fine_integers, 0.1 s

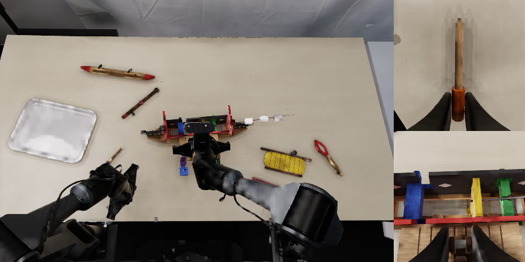R 290 -22 92, 64 5 -77, 8 -100 0, 20. L 128 198 34, 0 0 -100, 93 -37 0, 10. Camera 7 2 933, 34 -2 -94, 0 -100 2
29015,-2183,9228,-29225,-1210,-10663,1978,12805,19760,3377,-25926,-17677,17,1002

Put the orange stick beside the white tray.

29023,-2183,9209,-29241,-1231,-10668,0,12928,19649,3825,-25893,-17835,-31,0
